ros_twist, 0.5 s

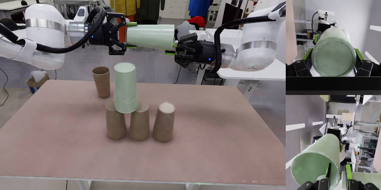R 501 -92 335, 9 99 8, 8 7 -99, 28. L 506 33 376, 8 -100 -2, 8 -2 100, 70. Camera -79 4 555, 79 -1 -61, 1 -100 3

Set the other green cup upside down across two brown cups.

right_twist: {linear: {x: 0.002, y: -0.082, z: 0.070}, angular: {x: -0.05, y: 0.12, z: -0.04}}
right_gripper: {position: 0.042}
left_twist: {linear: {x: -0.050, y: 0.005, z: 0.006}, angular: {x: 0.46, y: -0.04, z: 0.00}}
left_gripper: {position: 0.030}
